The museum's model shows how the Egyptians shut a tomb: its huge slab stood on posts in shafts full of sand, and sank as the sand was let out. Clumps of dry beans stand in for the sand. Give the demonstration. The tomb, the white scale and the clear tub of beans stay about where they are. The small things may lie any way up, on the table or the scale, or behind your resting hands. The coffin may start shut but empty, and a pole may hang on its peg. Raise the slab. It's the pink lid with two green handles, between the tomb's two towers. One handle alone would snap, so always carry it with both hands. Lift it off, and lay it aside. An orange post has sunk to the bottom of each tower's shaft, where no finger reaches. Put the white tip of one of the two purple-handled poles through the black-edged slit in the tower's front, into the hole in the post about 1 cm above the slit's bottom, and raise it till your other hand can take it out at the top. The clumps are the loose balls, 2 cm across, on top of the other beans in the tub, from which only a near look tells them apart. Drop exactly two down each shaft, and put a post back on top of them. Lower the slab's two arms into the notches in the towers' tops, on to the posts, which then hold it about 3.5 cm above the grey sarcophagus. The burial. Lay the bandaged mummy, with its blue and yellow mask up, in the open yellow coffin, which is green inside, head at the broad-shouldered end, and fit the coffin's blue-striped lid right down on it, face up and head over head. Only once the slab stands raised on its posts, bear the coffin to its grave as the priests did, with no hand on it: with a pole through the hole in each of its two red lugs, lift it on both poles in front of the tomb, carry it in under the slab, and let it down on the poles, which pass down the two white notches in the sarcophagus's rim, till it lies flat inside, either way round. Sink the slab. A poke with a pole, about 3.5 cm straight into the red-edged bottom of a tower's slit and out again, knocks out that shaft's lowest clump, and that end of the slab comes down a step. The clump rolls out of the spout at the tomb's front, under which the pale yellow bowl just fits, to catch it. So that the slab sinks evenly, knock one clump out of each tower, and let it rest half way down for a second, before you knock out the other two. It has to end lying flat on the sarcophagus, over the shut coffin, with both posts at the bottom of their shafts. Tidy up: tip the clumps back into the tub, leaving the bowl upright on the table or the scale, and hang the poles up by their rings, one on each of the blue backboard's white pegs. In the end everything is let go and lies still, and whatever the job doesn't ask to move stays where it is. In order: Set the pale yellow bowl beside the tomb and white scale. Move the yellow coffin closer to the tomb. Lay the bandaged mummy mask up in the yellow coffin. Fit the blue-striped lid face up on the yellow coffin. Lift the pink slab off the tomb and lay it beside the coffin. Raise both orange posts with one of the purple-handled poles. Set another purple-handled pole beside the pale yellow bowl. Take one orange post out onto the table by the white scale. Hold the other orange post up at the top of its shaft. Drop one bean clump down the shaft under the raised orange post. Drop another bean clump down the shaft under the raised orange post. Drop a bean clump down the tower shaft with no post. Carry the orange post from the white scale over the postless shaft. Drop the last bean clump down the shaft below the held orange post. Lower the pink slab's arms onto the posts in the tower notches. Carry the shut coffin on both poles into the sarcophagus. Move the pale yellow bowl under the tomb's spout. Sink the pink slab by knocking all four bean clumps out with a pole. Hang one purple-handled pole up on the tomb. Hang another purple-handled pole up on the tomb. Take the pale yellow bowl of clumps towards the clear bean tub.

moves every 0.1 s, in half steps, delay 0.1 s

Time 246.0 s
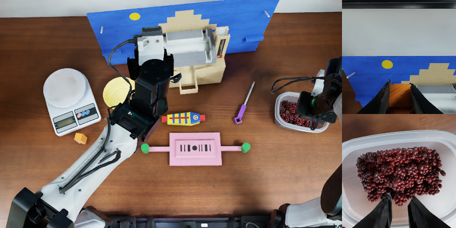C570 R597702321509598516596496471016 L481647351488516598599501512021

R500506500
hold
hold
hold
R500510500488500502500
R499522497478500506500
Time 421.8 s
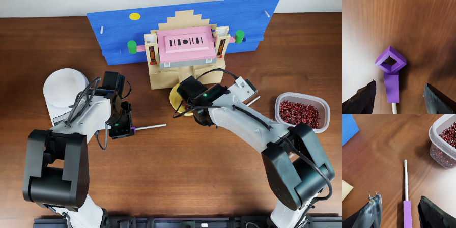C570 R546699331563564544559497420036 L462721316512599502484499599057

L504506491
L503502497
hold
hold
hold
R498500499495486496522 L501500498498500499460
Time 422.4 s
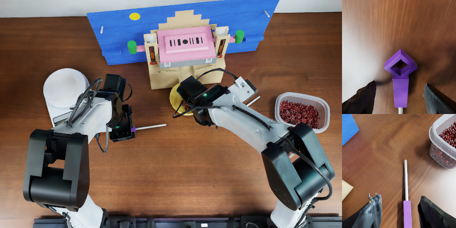C570 R546699331563564544559497420036 L462722314511599501484501599057

R498502499489472491522 L501500498500500500460
R501502492476446479510 L500500500500500500464
R505498483465424470500 L501500498500500500482
R503490482456408464500 L500500500500500500488
R503490482450400459500 L500500500500500500488
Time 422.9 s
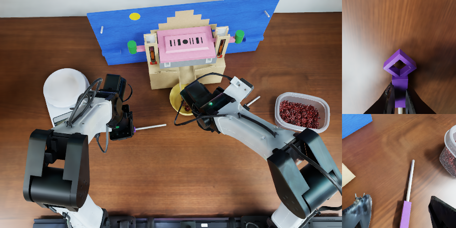C570 R546700332553565555580485441057 L462722314511599501484501599013

R500498480447396456500 L500488500500500500488
R496504479448394454500 L500474500
R491506479449392457500 L501448503
R490508478450390459500 L501422507
R487508479453388463500 L503416525512500498490
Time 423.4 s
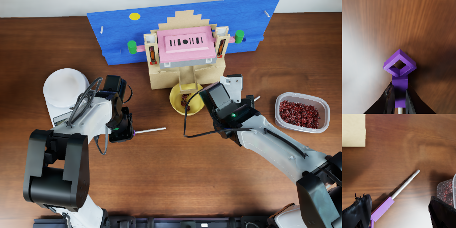C570 R548699330534572560589454504057 L462719310511599494484508598013

R484508480454388465500 L504420536516500498490
R481506479455388468500 L504446528514500497490
R479506478455388468500 L503462523512500498490
R474496485458386471500 L502468520512500498490
R469486496463386476500 L502468520512500498490
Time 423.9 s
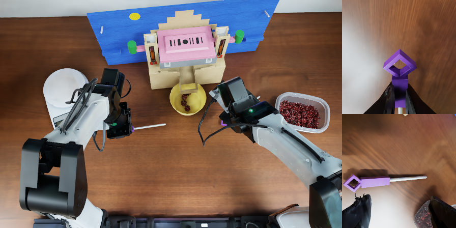C570 R549702327517586548554452569057 L462714312511599497484505599013

R471490497462386477500 L502468520512500498490
R473500493460388477500 L502468520512500498490
R473502493460388477500 L501474518509500499490
R474500495462388477500 L500484511
R477500497461390479500 L498494504
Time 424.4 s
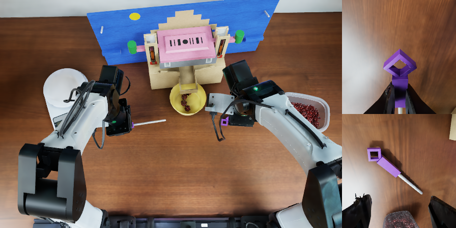C570 R548700326509595529498471596057 L463710314512599501484501599013

R480500496461392479500
R485514500469410485500
R486528503478426491500
R489534500486452496500
R491534496491470501500
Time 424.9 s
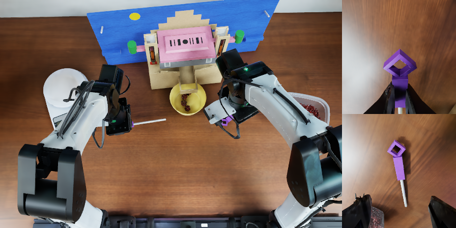C570 R546704327512599510444498583057 L463710315512599501484500599013

R491520496497482503500
R492516492497488503500
R494514489495492502500
R495514487495494502500
R492514488497496503500
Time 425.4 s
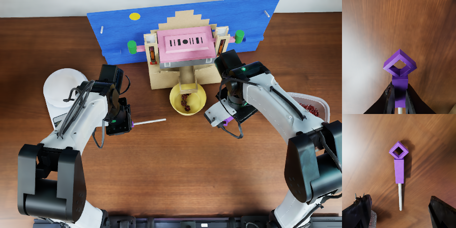C570 R546705328512599511440498580057 L463710315512599501484500599013

R494514489497496503500
R495512487497496503500
R494508489497496503500
R494504493
R494500498
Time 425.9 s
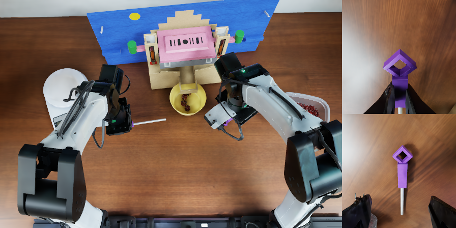C570 R546707327511599509439499579057 L463710315512599501484500599013

hold
hold
hold
R501508503
R502518505
R505542509
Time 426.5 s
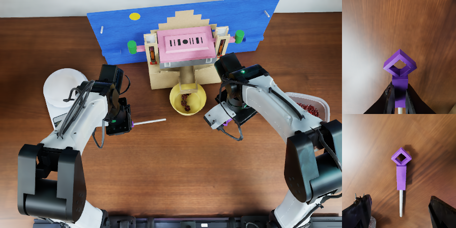C570 R546708327510599510438498579057 L463710315512599501484500599013

R507564509
R509570504494498500500
R514562497492498499500
R513540499
R511526500
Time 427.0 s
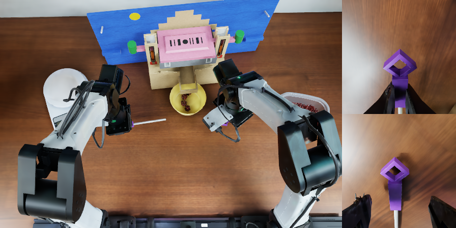C570 R546718329509599511437497578057 L463710315512599501484500599013

R509516499
R507512499
R507510499
R507510499
R507510499
R507510499
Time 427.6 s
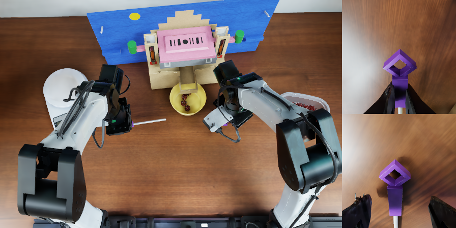C570 R546719329508599510437497577057 L463710315512599501484500599013

R507508499
R504504500
hold
hold
hold
R502500501500502500460 L495484513508516512490
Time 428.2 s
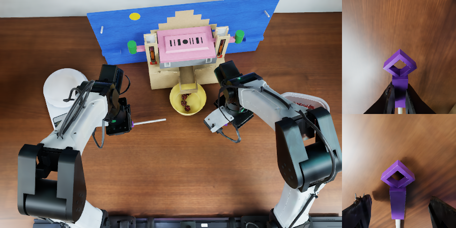C570 R547721329509599509437499578057 L463710315512599501484500599013

R502500501500502500460 L490466528519532523490
R500500500500500500464 L482444549531554539490
R499500502501500498482 L473430558539568553490
R499500502501500498487 L465424563544576562490
R499500502500500500488 L460422565543580568490
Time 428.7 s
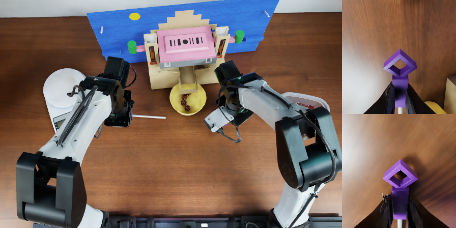C570 R547721329509599509437499578014 L461700322496598518516482597013

R497488501500500500488 L458420569544580571490
R495478502 L460418570543582572490
R491452505 L460418565543582574490
R485426509 L460426555537580578490
R478406521510500502490 L460442544531578582490
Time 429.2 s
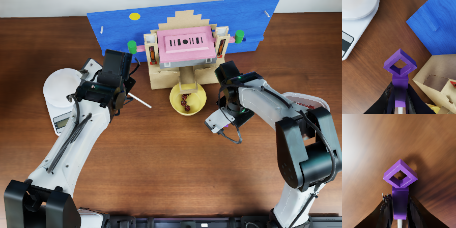C570 R548718327511599504437504578014 L456681339482577561568465565013

R474392526514502504490 L461452542528578583490
R472382525517506507490 L459458541526576583490
R471378527520510510490 L463460541524574582490
R479378528526532526490 L480492544511558563490
R484378528531550539490 L490526544499542545490
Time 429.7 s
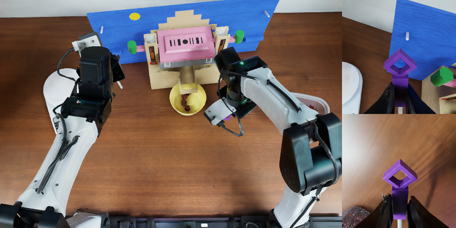C570 R545703329509599506441501580014 L448665351485548586597490523013

R494376530532568553490 L500548537493526527490
R502374536534582560490 L499552532491516516490
R507378540534586564490 L500534522494510508490
R506384544534588569490 L498520514497506503490
R513398540530588569490 L497514512
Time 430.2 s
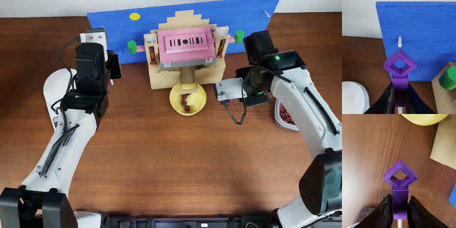C570 R549687335487596526482472594014 L448670356489550586599501512013

R519412536524586571490 L495510511
R525424539520586571490 L495510511
R528428542519586573490 L495510511
R531434545521586574490 L497508507
R535438545521586574490 L498502506
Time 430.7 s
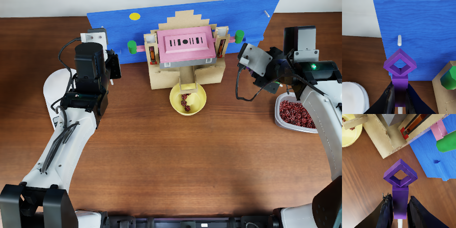C570 R557674349475576560553459574014 L447672357490550586599501511013

R540446545521586574490
R545452547520586576490
R549460549520586576490
R558466553519588573490
R544484551512568555490
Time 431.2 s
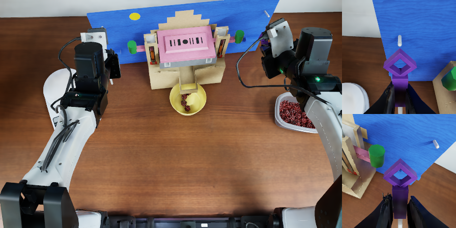C570 R564668361484552584593481530014 L447672357490550586599501511013

R530510552502546538490
R517522542497526523490
R509502536502516512490
R504466528510510506490
R503450523514508504490
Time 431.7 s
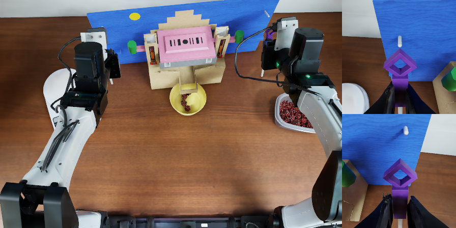C570 R568676367491555583599496513014 L447672357490550586599501511013

R501450518512506503490
R500454515510506502490
R500456515510504502490
R501458513510504502490
R501468509508504501490
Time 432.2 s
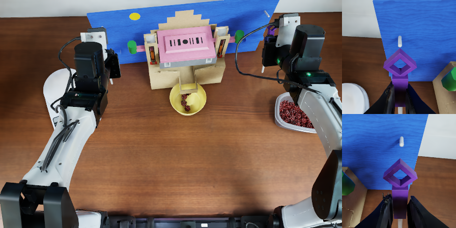C570 R568673369492552585599496511014 L447672357490550586599501511013

R500480504
R501486503
R497486501
R497490501
R496492498
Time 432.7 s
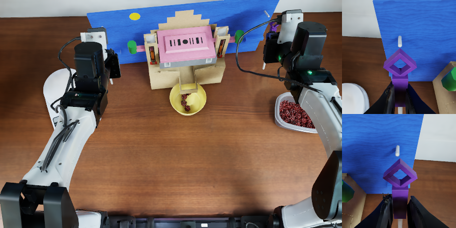C570 R569672369494551586600497509014 L447672357490550586599501511013

R496492498
R496494498
R496494498
R498494499
R498494499
R499494497
R501494498
R501494498
R501496498
hold
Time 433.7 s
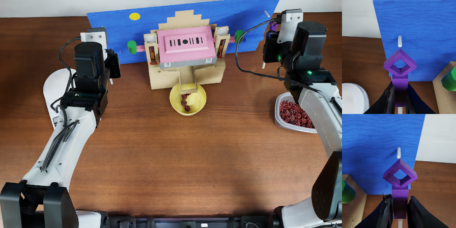C570 R568671370494550586600496509014 L447672357490550586599501511013

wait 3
R500504504 L500502504
R499506508 L501504509
R496512520 L499508519
R496518531 L498512525
R495528539496502500490 L497514529502498501490
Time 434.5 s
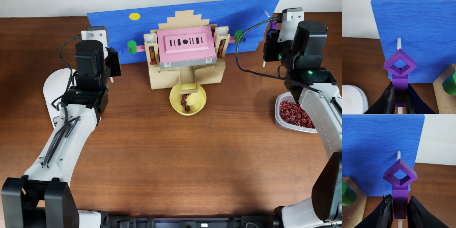C570 R568668371494547588599496509014 L447672360490550586599501511013

R495546539491502501490 L497514527
R496550531488502502490 L499512519
R497546523491502501490 L498508514
R499536517493502501490 L497502507
R499534513493502501490
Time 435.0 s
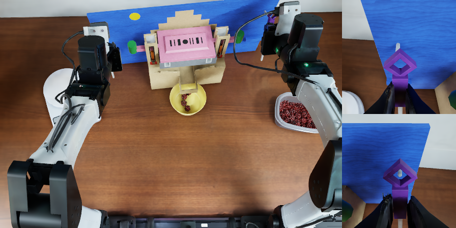C570 R567670375494548588599496509014 L447675364490549587599501512013

R500534511493502501490
R501534509493502501490
R501534509493502501490
R501534509491502501490
R500530506493502501490
R498518504
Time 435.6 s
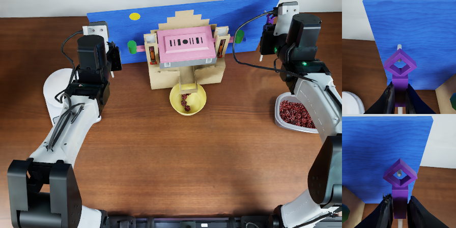C570 R567672377494549587600496509014 L447675364489549587599501512013

R500508500
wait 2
R499504502 L501502503
R500506504 L500502504
R499508508 L499506508
R498508510 L498508510
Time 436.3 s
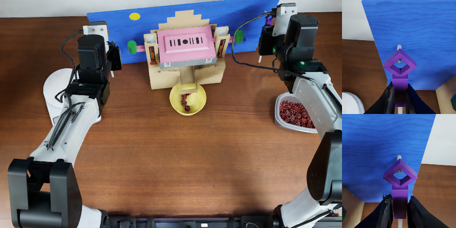C570 R567674377494551586600497508014 L447675365489549587599501512013

R496506514 L499510513
R498504516 L498510514
R498500514 L500506511
R498500514 L500506511
R498500514 L501506513
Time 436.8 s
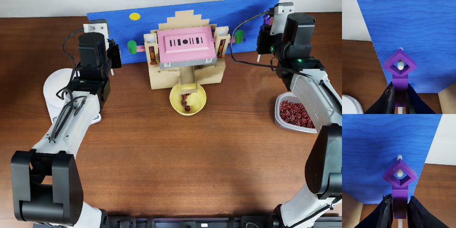C570 R567677380494551586600497509014 L446677368489549586599501512013

R499500513 L500506511
R499502513 L500510511
R498504514 L500510511
R499504513 L502508510
R500504511 L501508507
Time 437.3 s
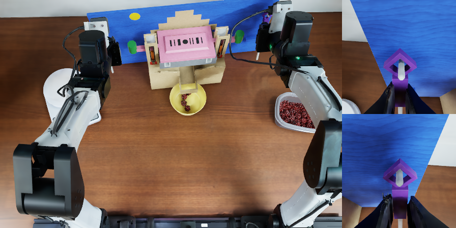C570 R566678382494551586600497509014 L445678370488549586599502513013

R501502509 L502506505
R500500506 L502502505
R500500504 L504502502
L504502502
L503502499
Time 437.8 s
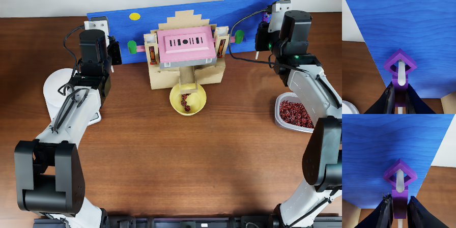C570 R566678383494551586600497509014 L445678371488549587599502513013

L504502500
hold
hold
hold
R500498500500500500540 L502502501500502500540
R500498500500500500540 L500502500500500500540
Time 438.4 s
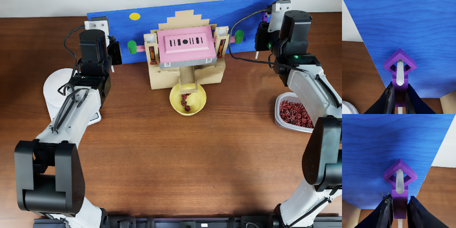C570 R566678383494551586600497508026 L446678371489549587599501512026

R500500500500500500529 L500502500500500500529
hold
hold
hold
hold
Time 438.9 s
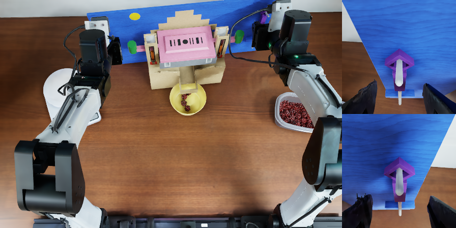C570 R566678383494550586600497508055 L446678371489548587599501512055

hold
R501500487 L502500484
R502498475 L502500470
R505496446 L507496438
R509492417 L510490404
R506476396499502502505 L512478403
R501464390501506503505 L512478414
R473486378493520512500 L512496440
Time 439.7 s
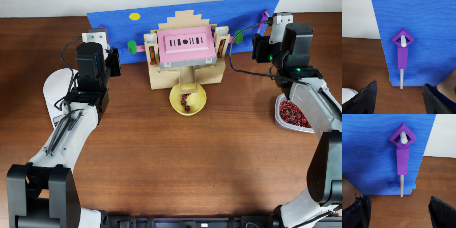C570 R567678370495552585600498508060 L446675359490546588599501511055

R450516366481534520500 L505512461494498500500
R427540363471544527500 L505516474494498500500
R432542367470554531500 L503516477494498500500
R437540376473562532500 L503514477494498500500
R437538382476568531500 L503514477494498500500
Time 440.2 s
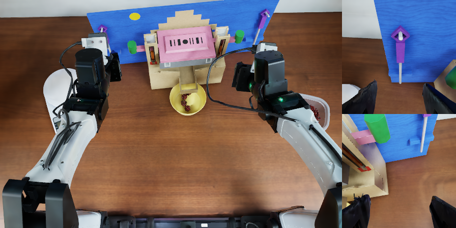C570 R548683344502568573599510488060 L447675356490548587599501510055

R429542390476570531500 L502506484
R424542401478572532500 L502500490
R410534430483572534500 L500500494
R399538447483574534500 L499502497
R419544475488562530500
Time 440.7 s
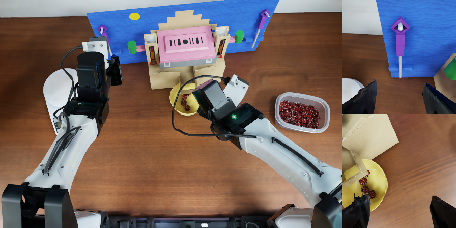C570 R528693324513583554589515456060 L447676354490549587599501511055

R443546496494552526500
R482538508498536516500
R500530511499522508500
R503514508500510504500
R505508504
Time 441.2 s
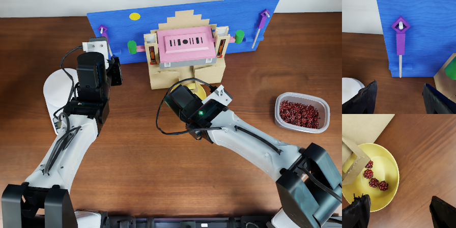C570 R518701323515587547573522435060 L447676354490549586599501511055

R506502500
R505502498
R505502498
R507502499
R505502498
R505502498
R505502498
R505502498
R504502500
R505502498
R504502500
R504502500
R503502497
R503502497
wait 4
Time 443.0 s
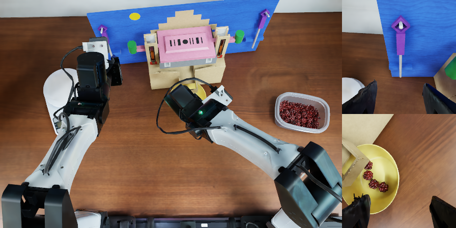C570 R518702323516587546572522434060 L447676354490549586599501511055

hold
hold
R500508506
R499518513
R499540523
R501564529
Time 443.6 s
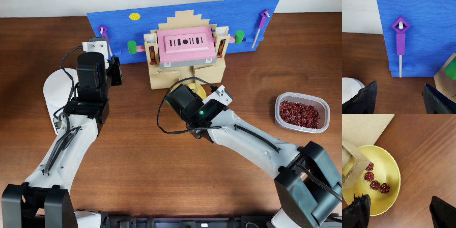C570 R518702325514587548571525434060 L447676354490549586599501511055

R504574526493498495500
R507570520494496493500
R505548515495496496500
R505534509495496496500
R503524503495496496500
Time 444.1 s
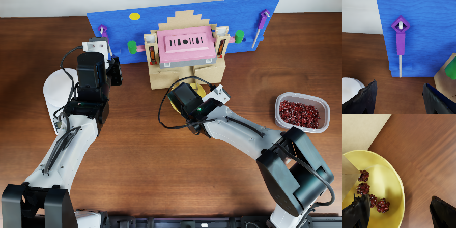C570 R519713330515587547570524433060 L447676354490549586599501511055

R500518500497496497500
R500516500497496497500
R501516498497496497500
R500516500497496497500
R501514498497498497500
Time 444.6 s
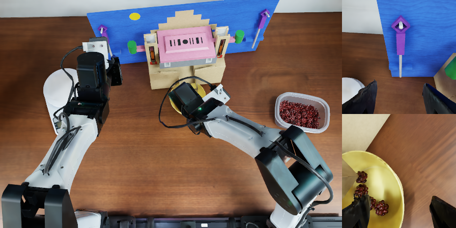C570 R519713330514587547571524434060 L447676354490549586599501511055

R501512498
R500508500
hold
hold
hold
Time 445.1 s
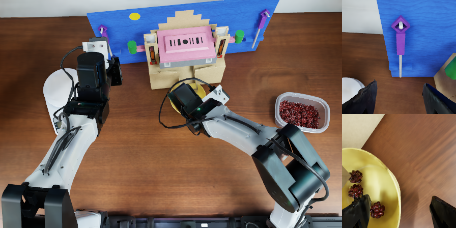C570 R519715330515587546572522434060 L447676354490549586599501511055

hold
hold
R499498502500500500460
R499498502500500500460
R499498502500500500461
R499498502500500500480
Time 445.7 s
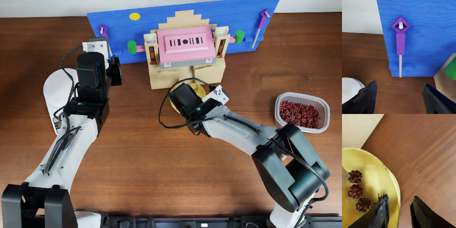C570 R519715331515587547571523434006 L447676354490549586599501511055

R500498500500500500495
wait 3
R501500492
R502500484
R504500465
R507500447
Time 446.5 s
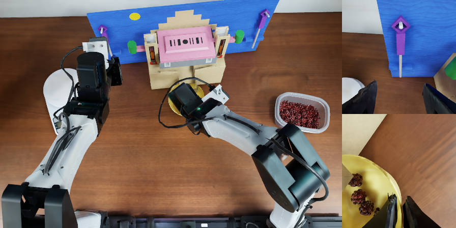C570 R519715330515587547571523434005 L447676354490549586599501511055

R510500435
R506500429
R504496428
R505494426
R505480431
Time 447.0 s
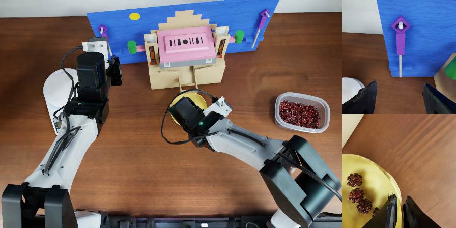C570 R520715319515587547572523434005 L447676354490549586599501511055

R507466436
R504438454
R498414473507504505496
R509392493510500506496
R518378510512494507496
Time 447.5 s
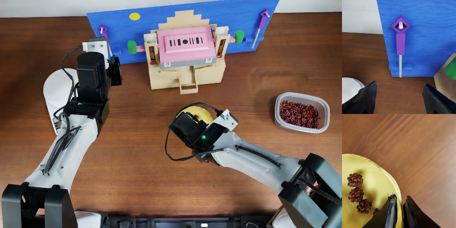C570 R525708307521589540574513434005 L447676354490549586599501511055

R549370523512484503496
R579372529509476495496
R604384531505470487496
R611394529502462484496
R618406530501458483496
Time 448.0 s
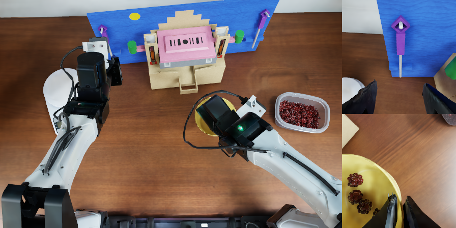C570 R545689309523589540579507439005 L447676354490549586599501511055

R621414527500454480496
R623422528500452480496
R624428526498450478496
R625434527497448477496
R625438527497446477496
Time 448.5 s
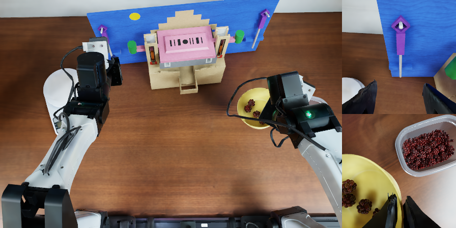C570 R572680313527588538587494452005 L447676354490549586599501511055

R627442529498446478496
R624450535499446476496
R625460539497446475496
R626466540497446475496
R629470543497446475496
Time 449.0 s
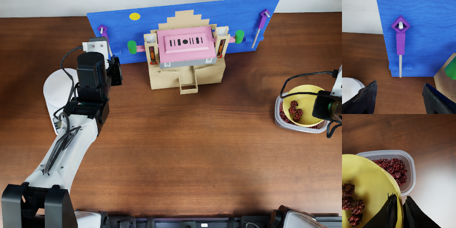C570 R606675317531588537594478474005 L447676354490549586599501511055

R630474546499446476496
R616494549499448476496
R603512550499452476496
R555504538503462482496
R521488526505474489496
